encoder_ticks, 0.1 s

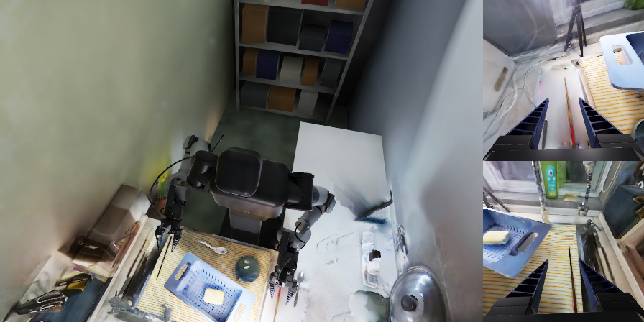R joints 52 -32 -14 -142 -45 22 -101, 264 -351 145, 88 5 -48, 8 -100 5, 63. L joints 24 29 -20 -142 -17 51 65, 339 226 117, 86 -2 -52, -13 -97 -18, 63. Camera 563 111 1373, -59 -15 -79, -25 97 0
2642,1682,1887,433,1536,2300,904,63,2321,2382,1824,427,1856,2625,2788,63

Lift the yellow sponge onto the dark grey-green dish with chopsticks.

2709,1638,1899,476,1487,2202,882,62,2398,2396,1839,468,1858,2493,2746,62
